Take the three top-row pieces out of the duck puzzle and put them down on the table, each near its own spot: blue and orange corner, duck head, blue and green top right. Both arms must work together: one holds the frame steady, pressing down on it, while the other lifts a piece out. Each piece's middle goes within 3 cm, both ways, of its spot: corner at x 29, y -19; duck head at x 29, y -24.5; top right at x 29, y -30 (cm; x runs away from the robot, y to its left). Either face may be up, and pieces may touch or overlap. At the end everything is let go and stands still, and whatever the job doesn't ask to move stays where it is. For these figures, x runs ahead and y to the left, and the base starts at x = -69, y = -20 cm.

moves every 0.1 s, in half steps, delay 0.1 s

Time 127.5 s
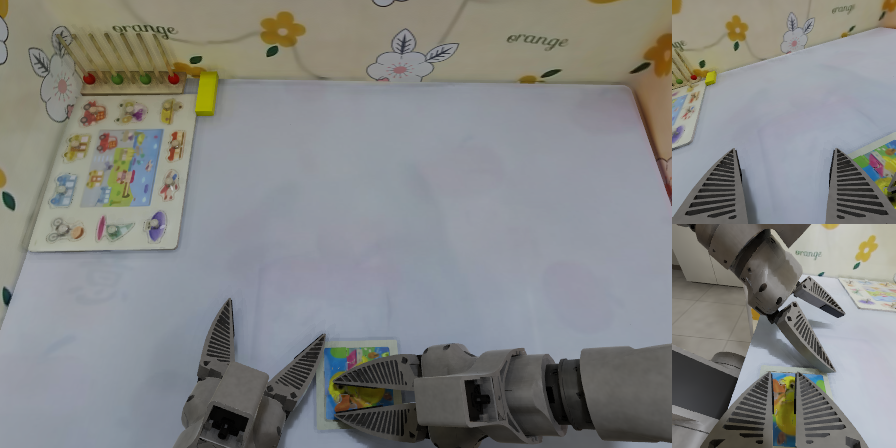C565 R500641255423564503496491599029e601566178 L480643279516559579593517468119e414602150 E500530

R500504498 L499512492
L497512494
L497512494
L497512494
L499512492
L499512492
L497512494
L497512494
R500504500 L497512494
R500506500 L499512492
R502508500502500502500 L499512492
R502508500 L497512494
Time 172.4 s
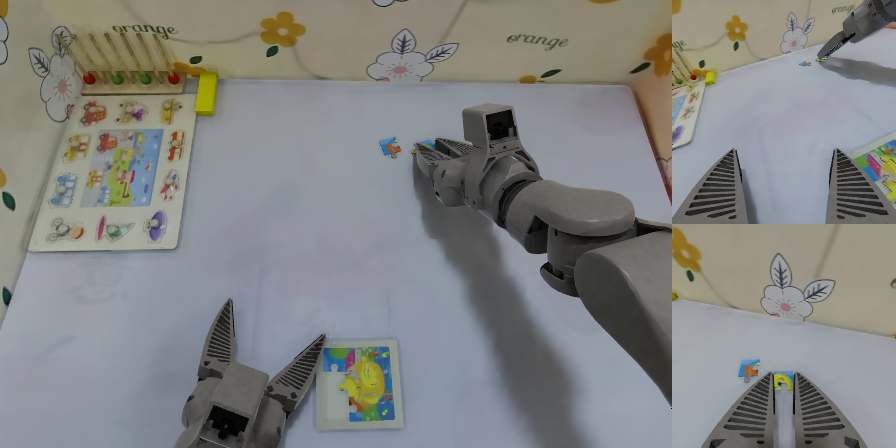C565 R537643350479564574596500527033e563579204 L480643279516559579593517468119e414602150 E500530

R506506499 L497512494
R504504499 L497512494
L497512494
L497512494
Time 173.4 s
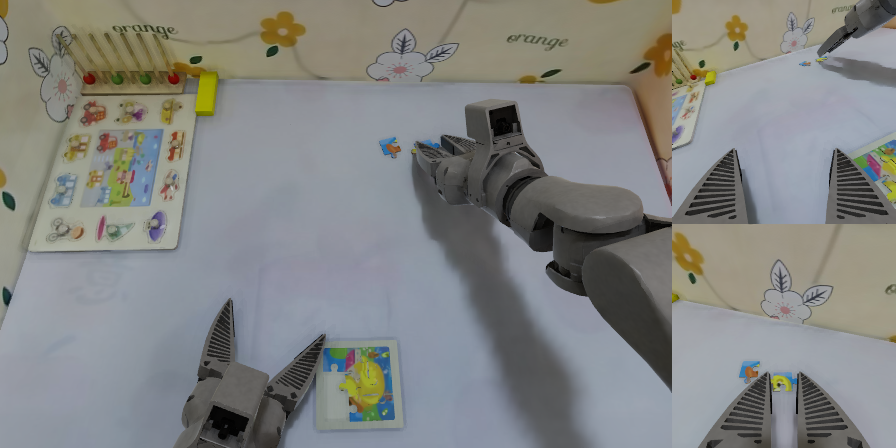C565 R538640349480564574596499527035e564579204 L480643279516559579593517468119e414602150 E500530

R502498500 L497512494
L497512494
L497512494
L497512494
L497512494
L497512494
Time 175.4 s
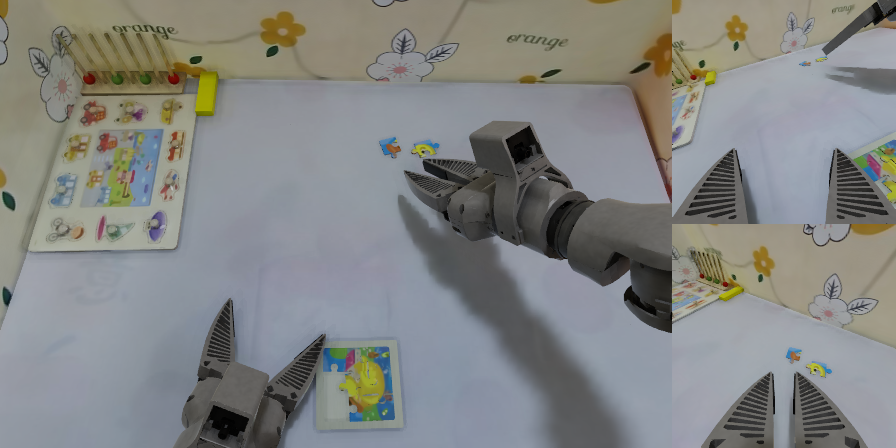C565 R527632328455564563581500558026e582577194 L480643279516559579593517468119e414602150 E500530

R480502444500476498500 L497512494
R473502435500472498500 L497512494
R478502445502476498500e517500477 L497512494
R478502445502476500500e515502480 L497512494
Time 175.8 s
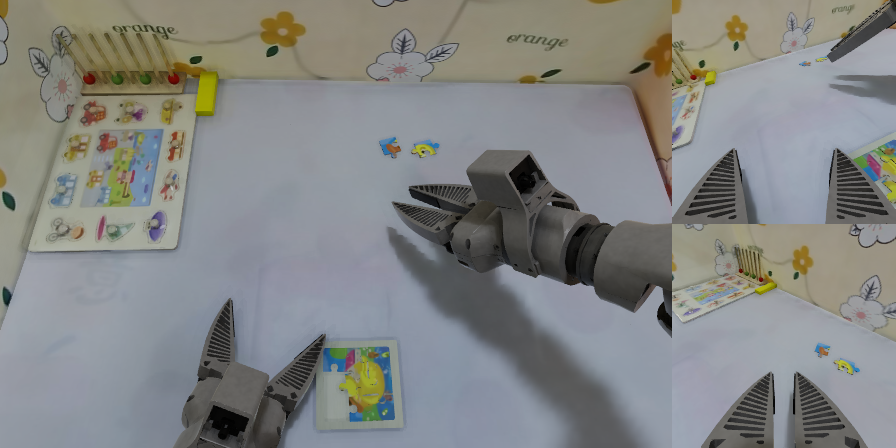C565 R523631317446564555570499571026e588575189 L480643279516559579593517468119e414602150 E500530

R470504432498472500500 L497512494
R477506441500476498500 L497512494
R476504445500476498500 L497512494
R471504436500470500500 L497512494
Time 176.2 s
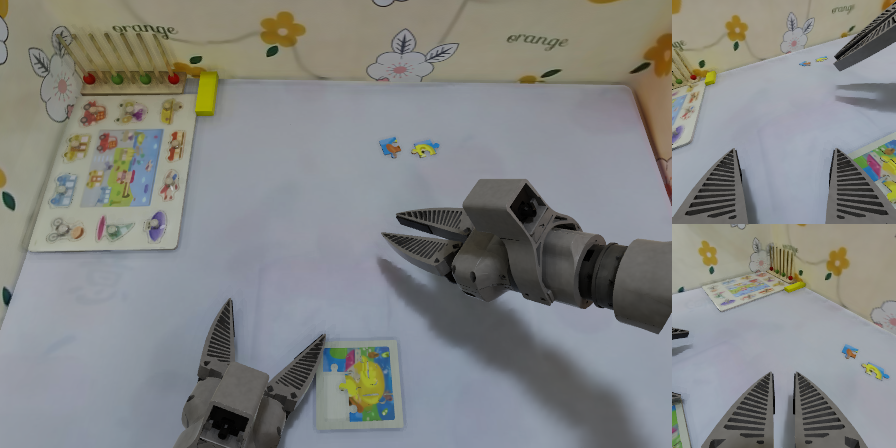C565 R518631306438564545559500581026e591574186 L480643279516559579593517468119e414602150 E500530

R476502445500474500500 L497512494
R478502445502476500500 L497512494
R473504435502472500500 L497512494
R476508443500474500500 L497512494
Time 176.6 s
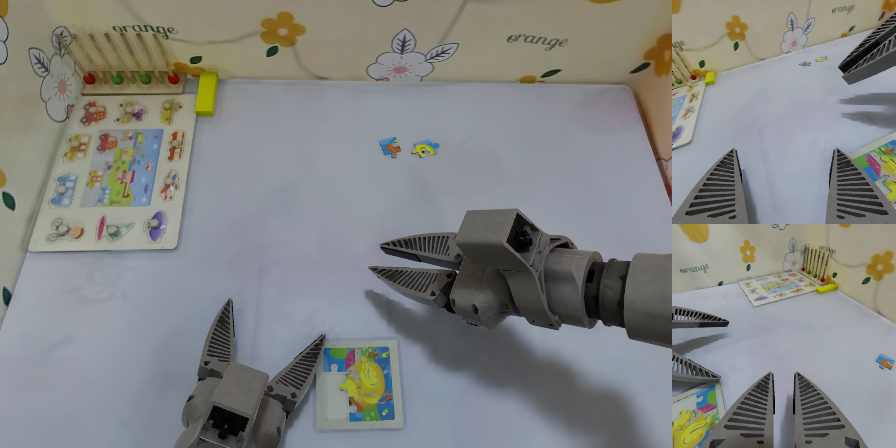C565 R512630295431564534543499590026e593573185 L480643279516559579593517468119e414602150 E500530

R475510441500474498500 L497512494
R473510437500472498500 L497512494
R476508445500476500500e493512495 L497512494
R476512445502476500500e492514497 L497510494
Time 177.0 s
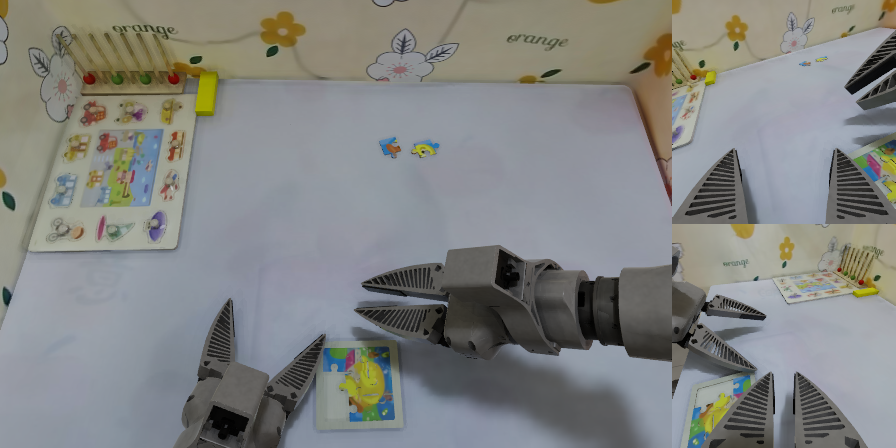C565 R507631282426564519524499597026e594573184 L480643279516559579593517468119e414602150 E500530

R468522432500472500500 L497512494
R473522437498474500500 L497512494
R479522454500478500500 L497512494
R485526468500482500500 L497512494
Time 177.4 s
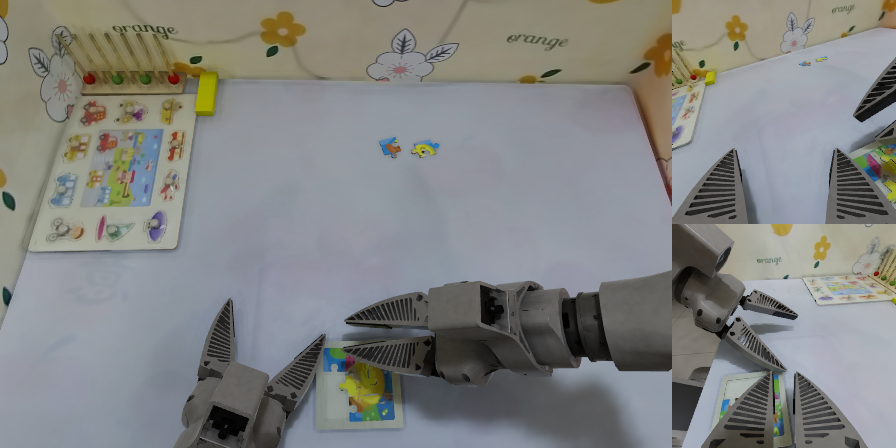C565 R502634272424564508510499600026e592574183 L480643279516559579593517468119e414602150 E500530

R486524472500484500500 L497512494
R488522475500486500500 L497512494
R491518479500488500500 L497512494
R493516483500490498500e504490512 L497512494
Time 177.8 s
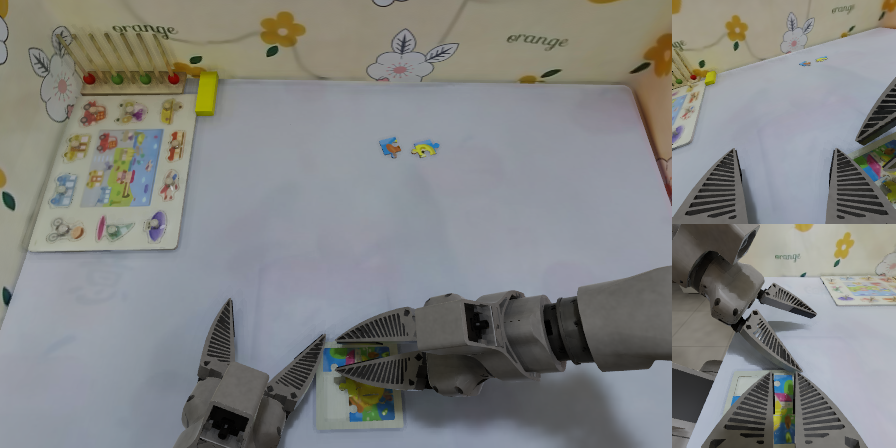C565 R500638267423564501500499600026e591575185 L480643279516559579593517468119e414602150 E500530

R494514485500492498500e506486511 L497512494
L497512494
R502506502 L497512494
R500514498 L497512494
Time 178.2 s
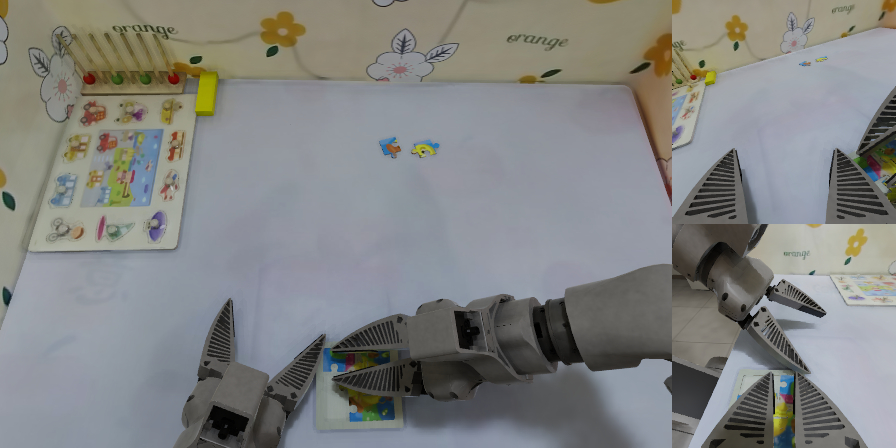C565 R499639265424564498496499600026e591574186 L480643279516559579593517468119e414602150 E500530

R499518496 L497512494
R497518494 L497512494
R499514494e505494503 L497512494
R499512494e505492503 L497512494
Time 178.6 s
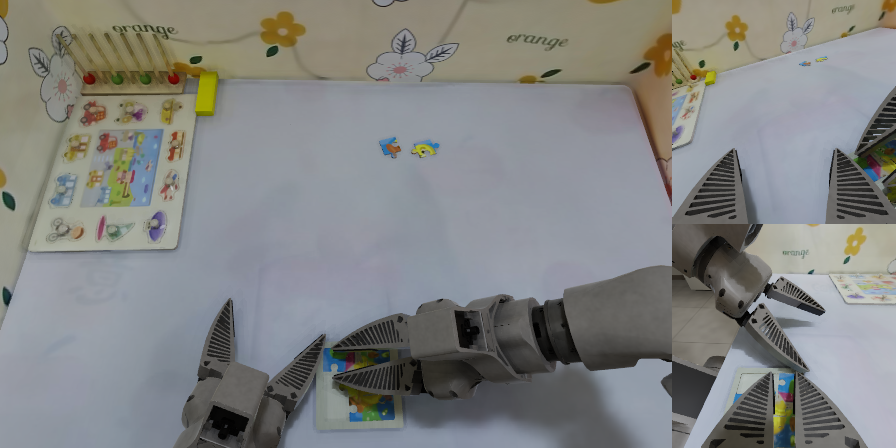C565 R499641265423564497496499600026e591574186 L480643279516559579593517468119e414602150 E500530

R503500504 L497512494
L497512494
R502504498 L497512494
R500504498 L497512494
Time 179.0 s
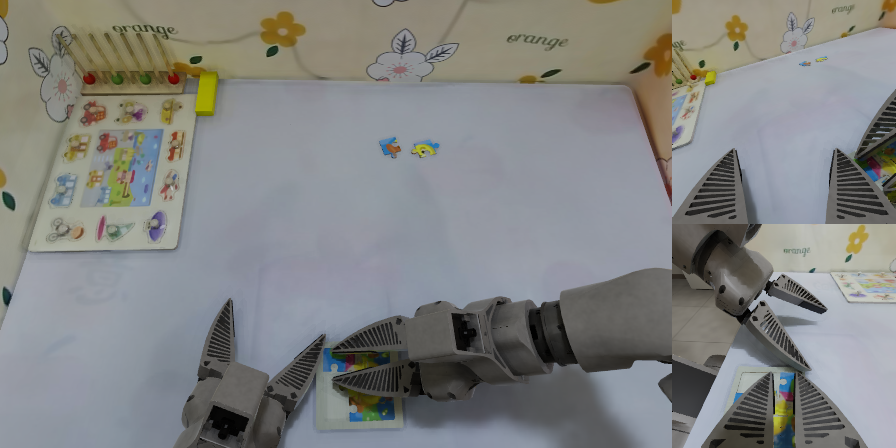C565 R499642265424564498496499600026e591573187 L480643279516559579593517468119e414602150 E500530

R500504498 L497512494
L497512494
L497512494
L497512494
L497512494
L497512494
L497512494
R498504500 L497512494
R496506501496500501500 L497512494
R496508501494500501500 L497512494
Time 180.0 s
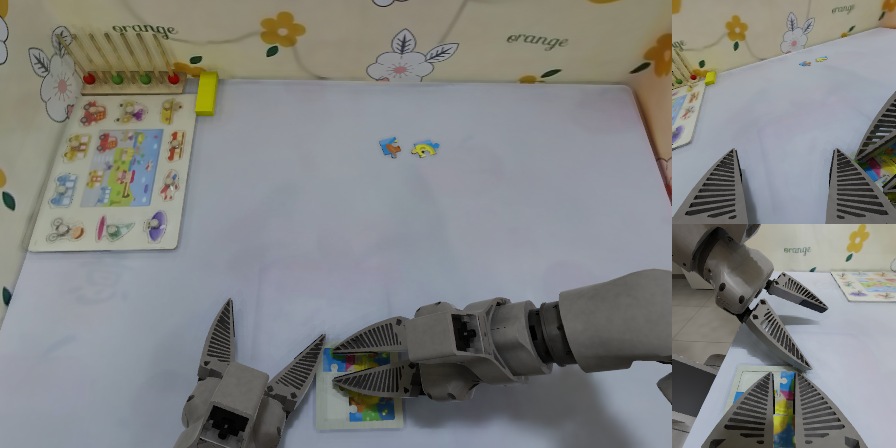C565 R499642265424564497496500600026e591573187 L480643279516559579593517468119e414602150 E500530

R498508500494500501500 L497512494
R499506496 L497512494
R501504490e510488503 L497512494
R500504488e514484500 L497512494
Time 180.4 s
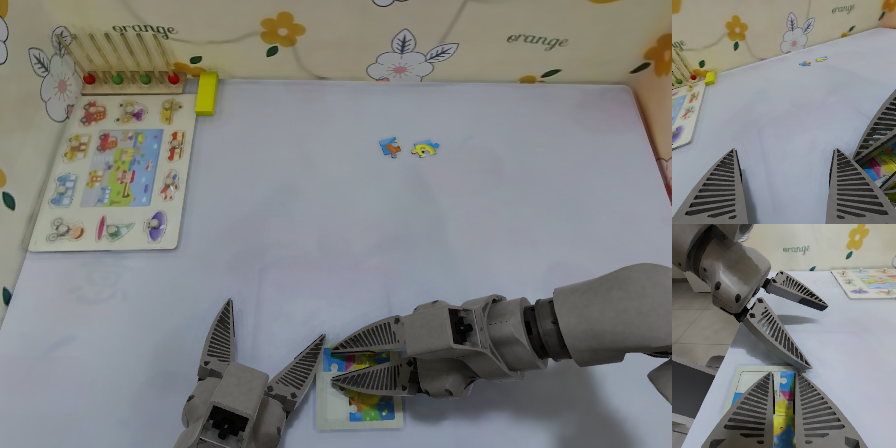C565 R498643265423564496496502600026e590574188 L480643279516559579593517468119e414602150 E500530

R505502489 L497512494
R505502491 L497512494
R505504491 L497512494
R503502493 L497512494
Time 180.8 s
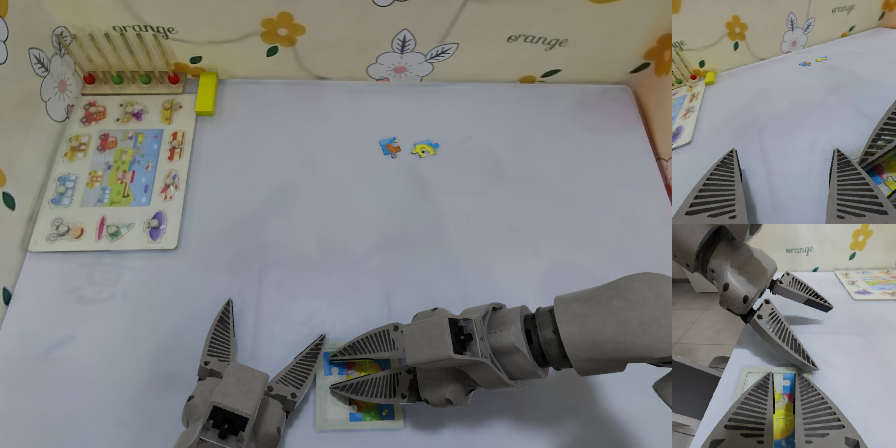C565 R498643263423564495496502600027e592572187 L480643279516559579593517468119e414602150 E500530

R503500493 L497512494
R501496496 L497510494
R502492500 L497512494
R503494510e505488509 L497512494
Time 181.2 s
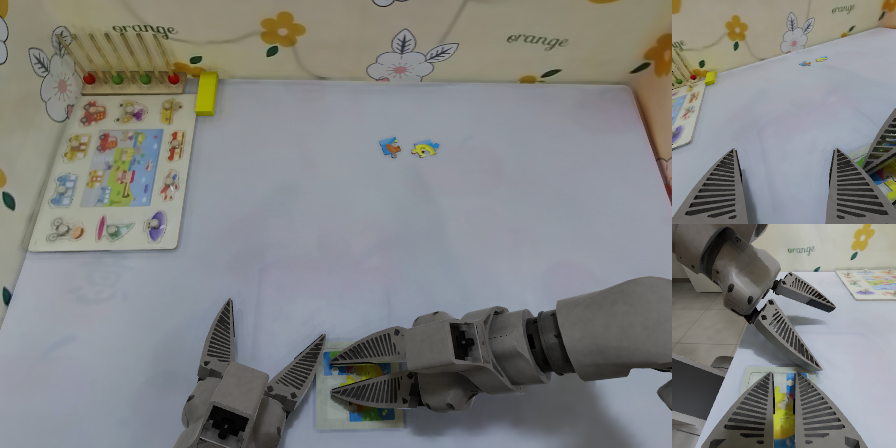C565 R498643261423564495495502600027e593571187 L480643279516559579593517468119e414602150 E500530

R502496516504500499500e504488512 L497512494
R505494521 L497512494
R502498516 L497512494
R504504514 L497512494
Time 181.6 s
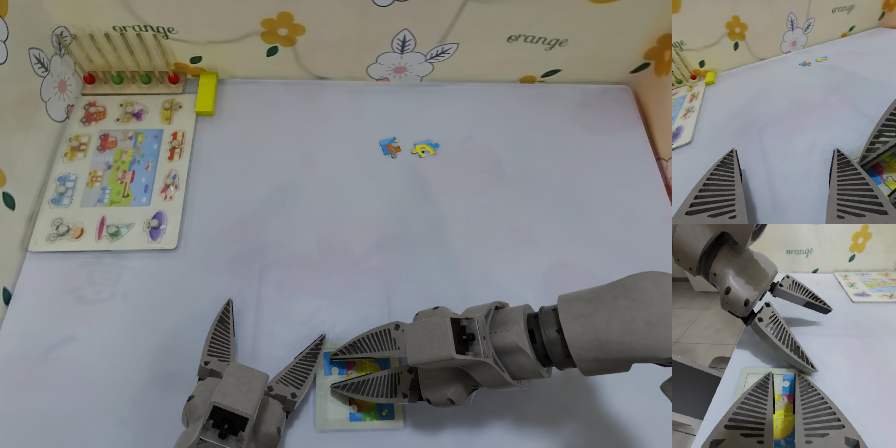C565 R499642264423564496496501600027e593570188 L480643279516559579593517468119e414602150 E500530

R502504512504500499500 L497512494
R501504510 L497510494
R501506506 L497512494
R501508504 L497512494
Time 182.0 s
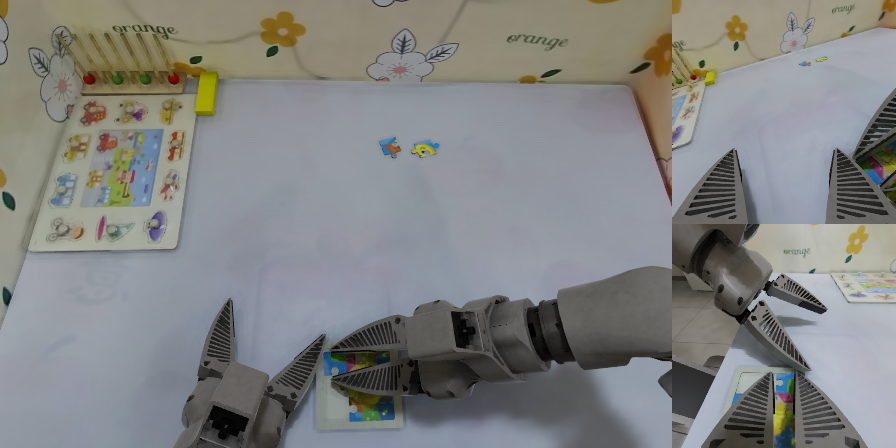C565 R499642265423564497496500600027e592570189 L480643279516559579593517468119e414602150 E500530

R502508502 L497512494
R502506500 L497512494
R502504500 L497512494
R502504500 L497512494
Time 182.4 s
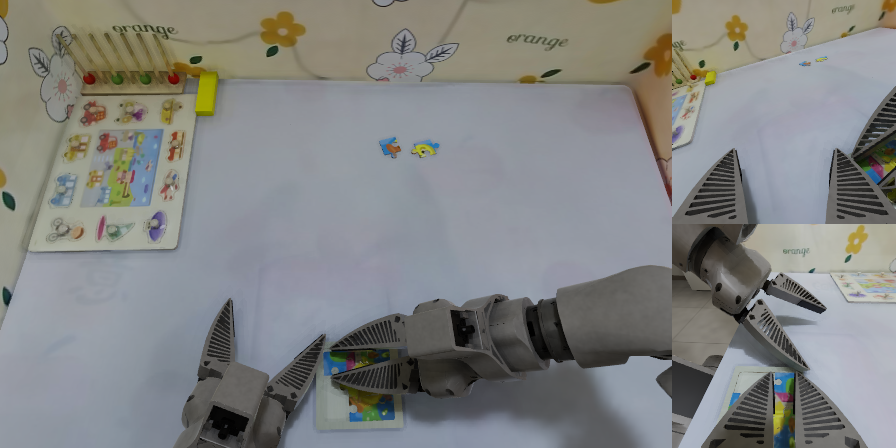C565 R499642266423564497496499600027e592570189 L480643279516559579593517468119e414602150 E500530

R502506500 L497512494
R500504500 L497512494
L497512494
L497512494
L497512494
L497512494
L497512494
L497510494
L497512494
R502504500 L497512494
R502506502 L497512494
R502508502 L497512494
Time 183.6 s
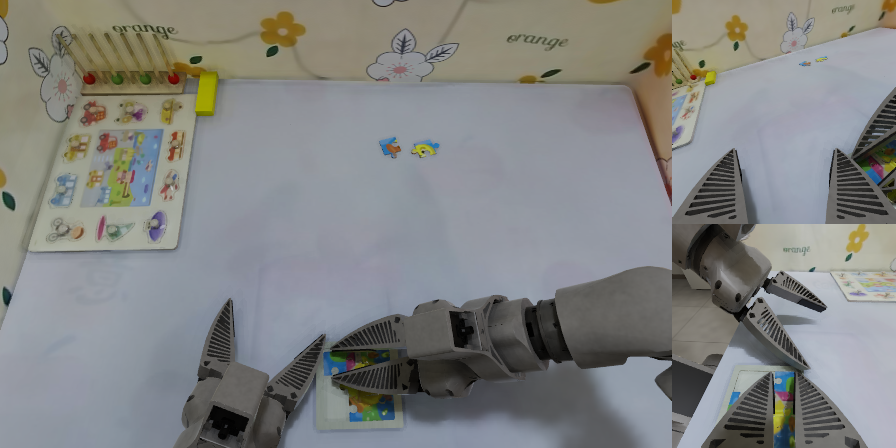C565 R499643266423564497496499600027e592571189 L480643279516559579593517468119e414602150 E500530

R500508500 L497512494
R500506500 L497512494
R502504500 L497512494
R502504500500500500495 L497512494
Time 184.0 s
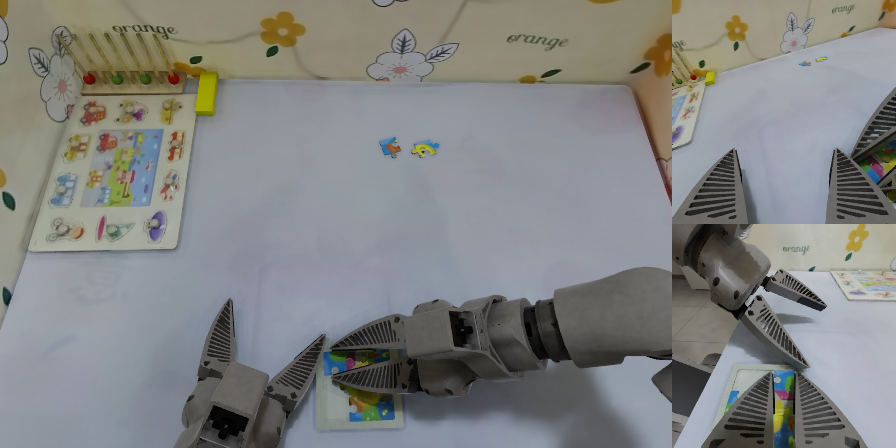C565 R499644266423564497496499600027e591571189 L480643279516559579593517468119e414602150 E500530

R502504500500500500495 L497512494
R502504502500500500493 L497512494
R504504501 L497512494
R504504501e505490505 L497512494
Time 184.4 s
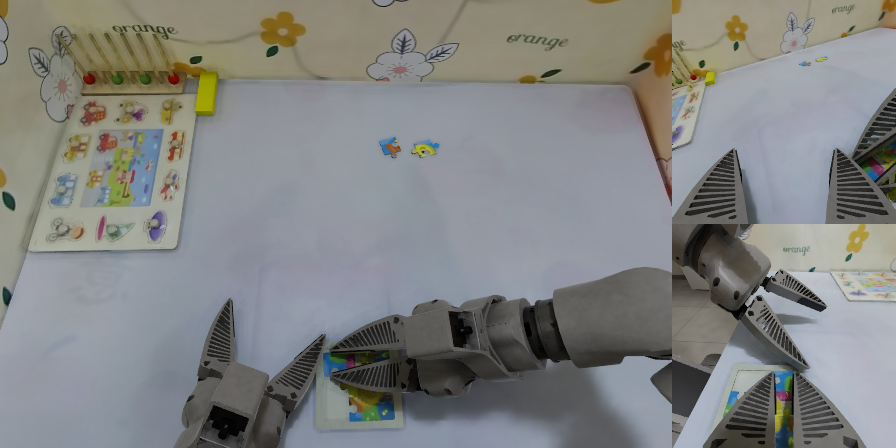C565 R498644266423564497496499600022e591571189 L480643279516559579593517468119e414602150 E500530

R504504499e505490503 L497512494
R504502501500500498507 L497510494
R504502499 L497510494
R504504499 L497512494
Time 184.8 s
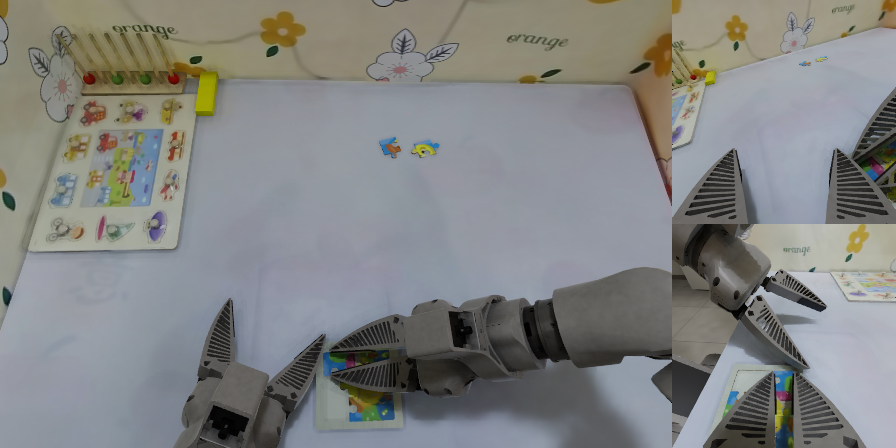C565 R498644266423564497495499600022e592570190 L480643279516559579593517468119e414602150 E500530

R504504499 L497512494
R504504499 L497512494
R504504499 L497512494
R504502499 L497510494
R504502499 L497510494
R504504499 L497512494
R504504499 L497512494
R502502500 L497512494
R502502500 L497512494
R504504499 L497510494
R504500499 L497512494
R502496500 L497512494
R502494500 L497510494
R502490502 L497512494
R500478502 L497512494
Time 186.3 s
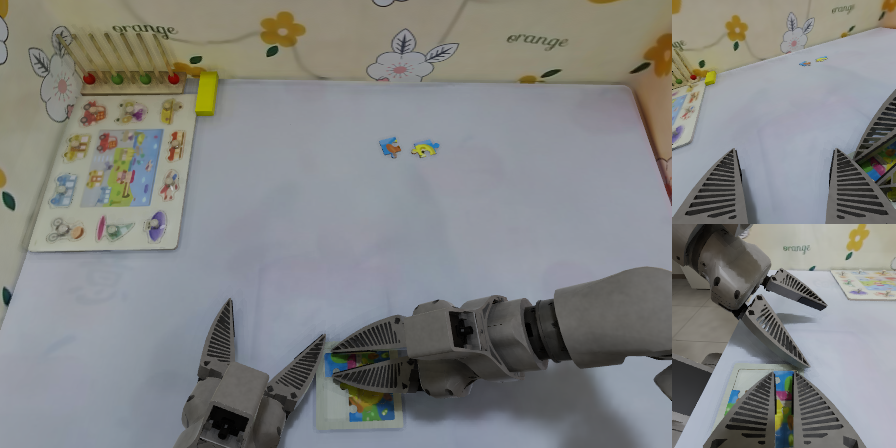C565 R499644266423564497496499600022e592569190 L480643279516559579593517468119e414602150 E500530

R498468500 L497512494
R498474502 L497512494
R497482505 L497512494
R496488503 L497512494
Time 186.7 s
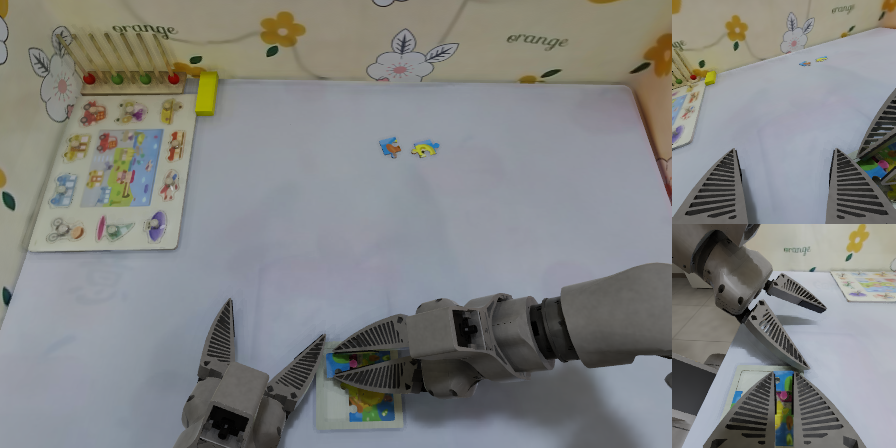C565 R500641265424565497496499600022e594568189 L480643279516559579593517468119e414602150 E500530

R496488503 L497512494
R497488505 L497512494
R495488505 L497512494
R496492503 L497510494
R498496500 L497510494
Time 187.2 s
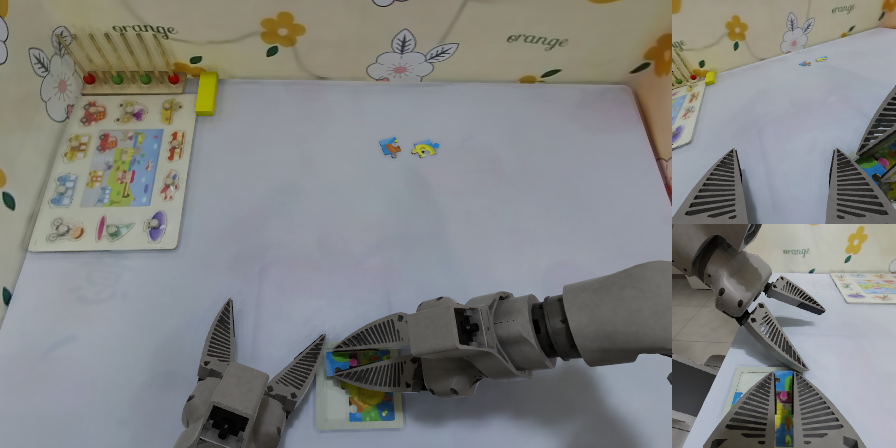C565 R499640266424565497496499600022e594568189 L480643279516559579593517468119e414602150 E500530

L497512494
L497512494
L497512494
L497512494
L497512494
R511484523500512500500 L495500493
R525466545500524500500 L493490491
R531470546500524498500 L493486493
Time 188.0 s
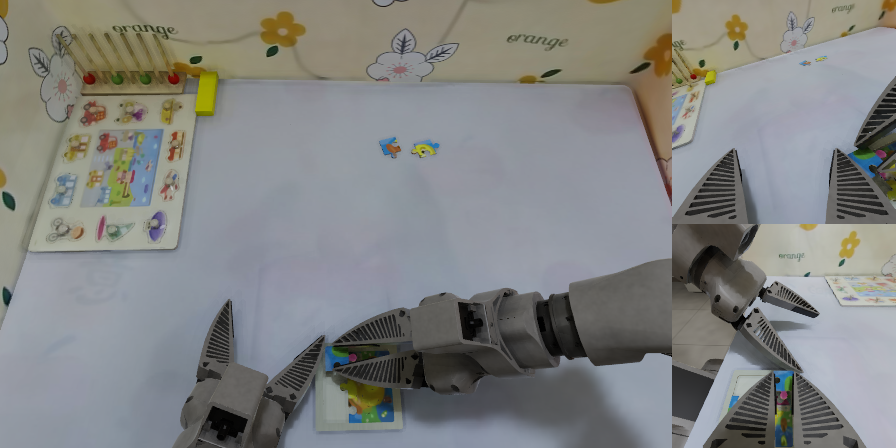C565 R501636270423564503503499600022e595567188 L479643277516561578593517468119e414602149 E500530

R535482547500524498500 L482474476
R536488555500526500500 L472466458
R538492557500526500500 L466468444
R536498555500524498500 L461478439
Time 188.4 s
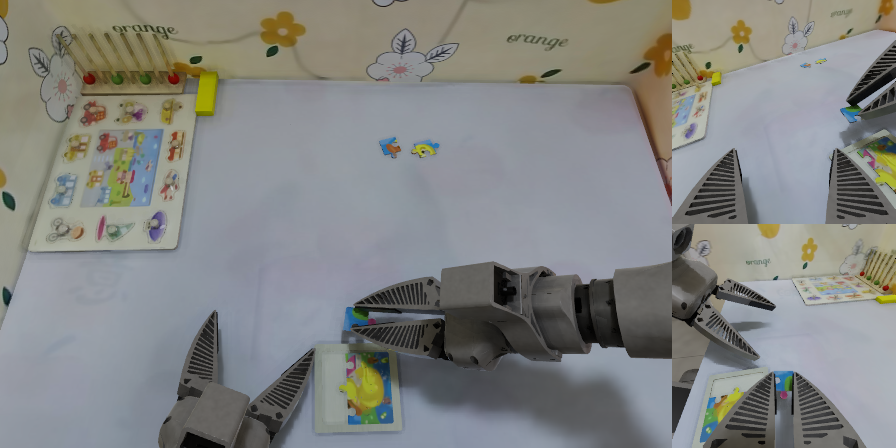C565 R506632279424564515518499598022e598564187 L476637272516560578593517468119e411600145 E500530

R536502555500526498500 L459484437
R537502557500526500500 L458486435
R525504531498516500500e495510497 L474492459
R529508536498518498500 L490500483
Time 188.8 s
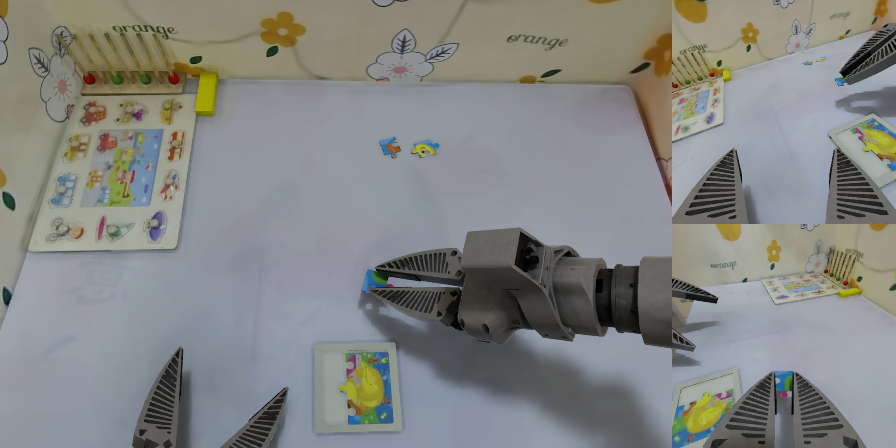C565 R513629291428563528535498594022e598564186 L468633260516561578593517468119e404594134 E500530

R535516547498524498500 L496500499
R536510553498524498500 L496498503
R536508555498524498500 L496498503
R539508561500528500500 L498498502e512502496
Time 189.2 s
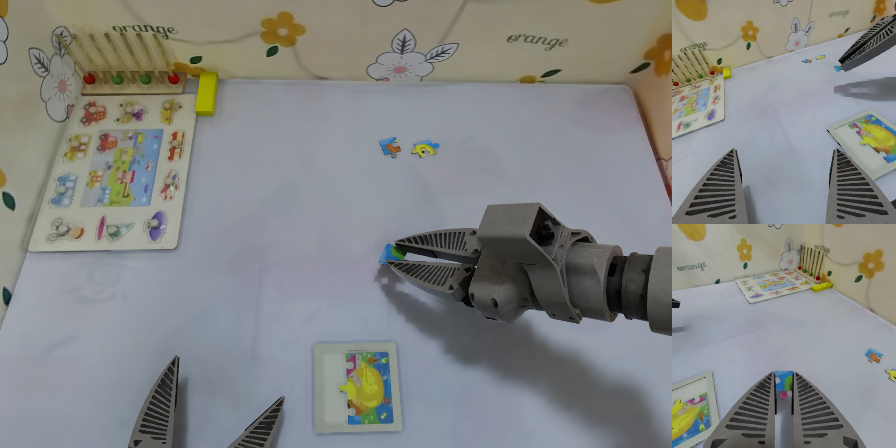C565 R520631301434564538549499587022e597565187 L468634259516561578593517468119e404593132 E500530

R537506557500526500500 Le514502496
R536514553498524500500
R537512559498526500500
R536512553498526498500
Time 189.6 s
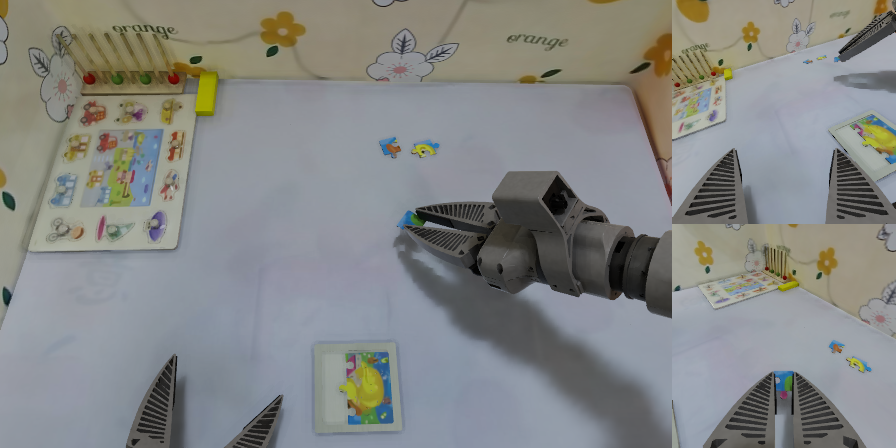C565 R528630314441564550565499576022e595567189 L468633260516561578593517468119e405593131 E500530

R534514554500526498500e475522512
R539516559500526500500e470526516
R533530546496524499500
R535524549498526498500
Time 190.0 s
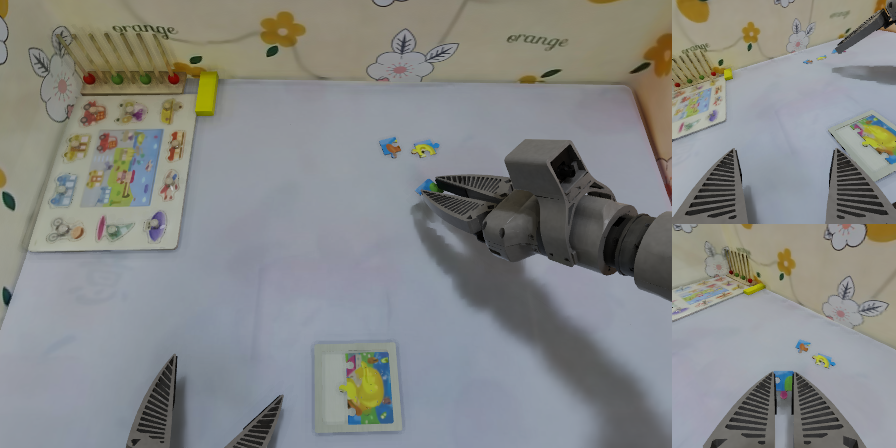C565 R534631324450563559576499565022e592569191 L468633260516561578593517468119e405593131 E500530

R535516558498526500500
R534520552498524500500
R532518556500524500500 Le513502494
R535518560500526500500 Le513502494
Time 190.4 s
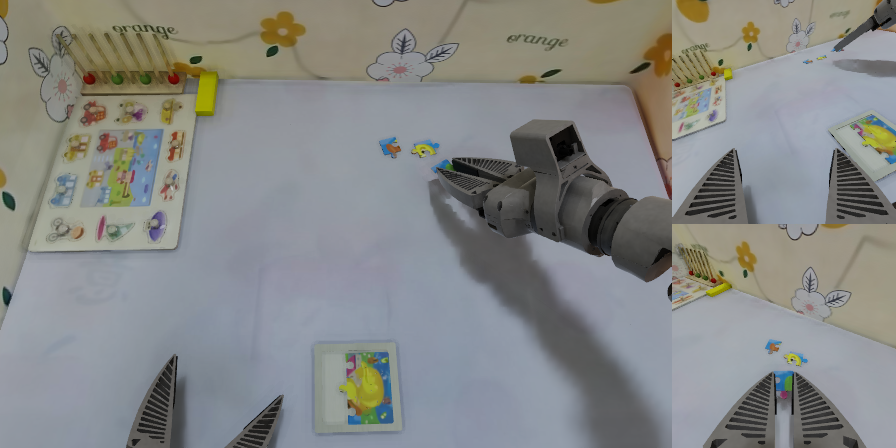C565 R542634335461564567586499551022e586571196 L468633260516561578593518468119e405593131 E500530

R532518554498526500500
R527524551498524500500
R527530547500524500500
R522528541500522500500e449514524
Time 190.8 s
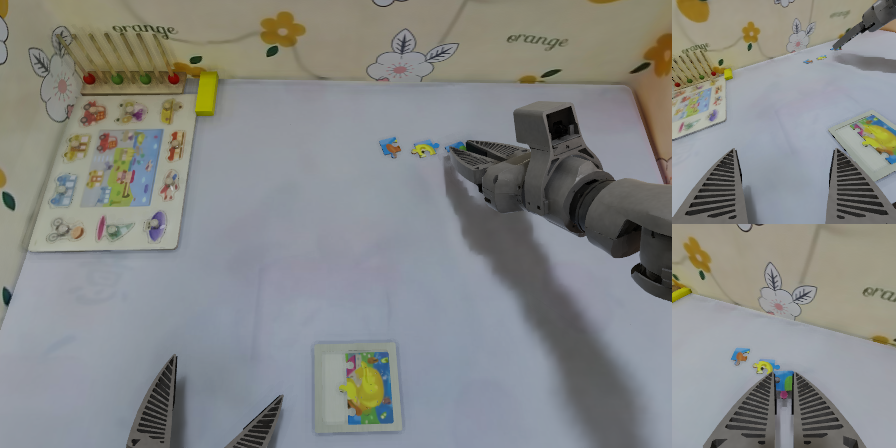C565 R549638345474564572594499535022e578573201 L468633259516561578593517468119e406593130 E500530

R512520529500514500500
R503526508498506498500
R504524501
R504522501 Le513502494
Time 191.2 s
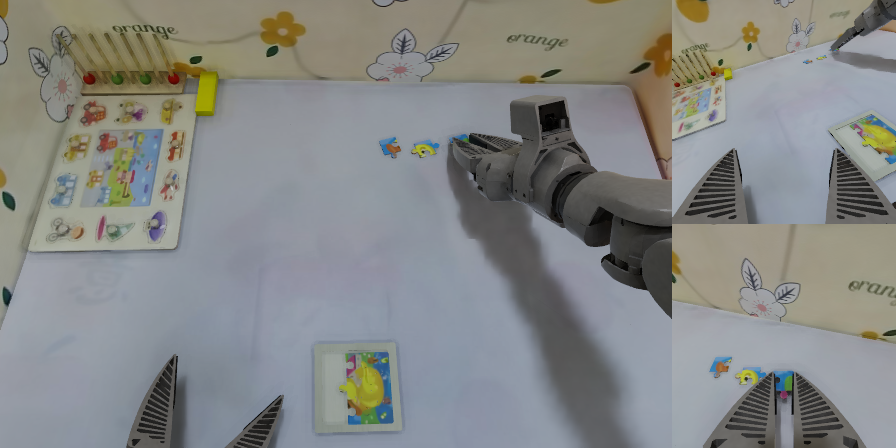C565 R551641351480564574596500527022e572574204 L468633259516561578593517468119e407593130 E500530

R502524500 Le515502494
R499518496
R499514496
R502510498500500498514
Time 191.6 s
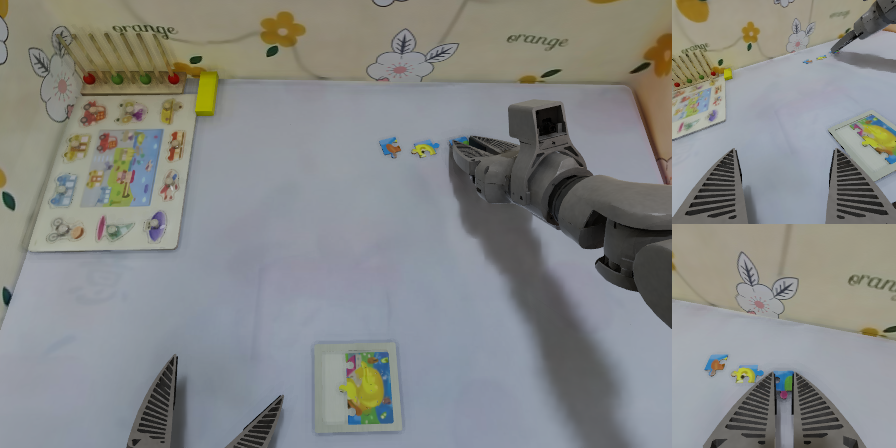C565 R551643351480564574596500526022e571575204 L468633259516561578593517468119e408593129 E500530

R500508498500500498514
R500508498500500498510
R502508498
R500506498
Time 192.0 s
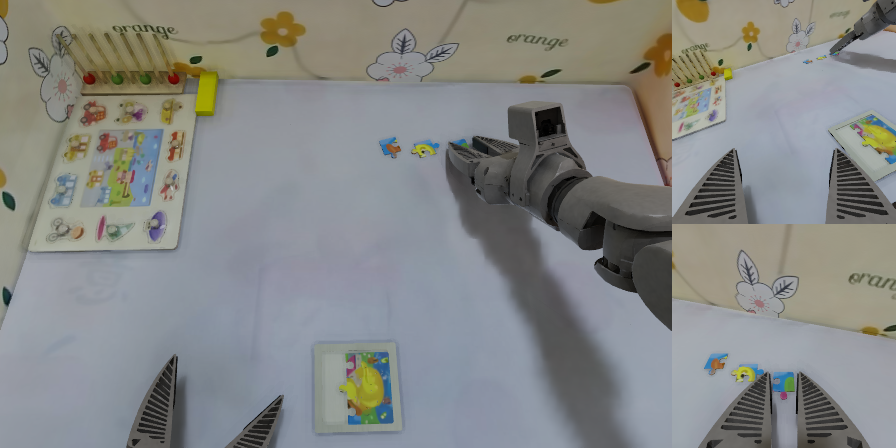C565 R551643350480564574596500526035e571575204 L468633259516561578593517468119e408593129 E500530

R500504500
hold
R500500500
R502498500
